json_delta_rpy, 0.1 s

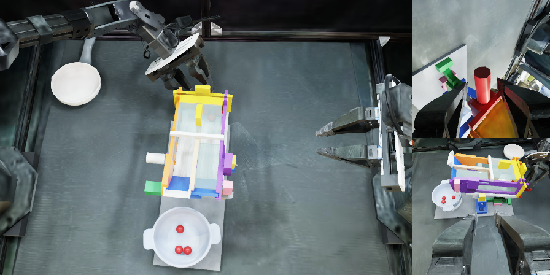R 29 -192 306, 8 87 -48, 100 -8 1, 20. L 211 3 111, -42 -65 -63, 7 -72 70, 37. Camera -173 -23 868, 35 2 -94, 2 -100 -1

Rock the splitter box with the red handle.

{"left": {"position": {"x": 4.0, "y": 6.4, "z": 5.9}, "rotation": {"roll": -0.3, "pitch": 0.0, "yaw": -0.1}}}
